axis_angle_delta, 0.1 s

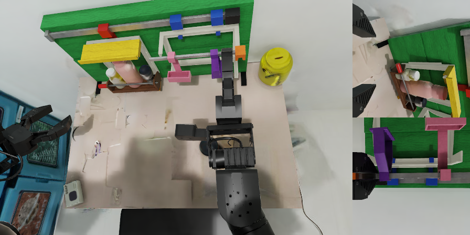R 489 -208 299, 100 -1 0, 0 1 100, 10. L 402 323 179, 75 -36 -56, -43 -90 0, 85. Camera 150 -205 829, 32 21 -93, 3 -98 -21

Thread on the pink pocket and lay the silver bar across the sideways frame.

right position: 1.5 0.0 -0.2; rotation: 0.61 0.67 0.42 0.2; gripper: 0.0
left position: 0.0 0.0 0.0; gripper: 8.6
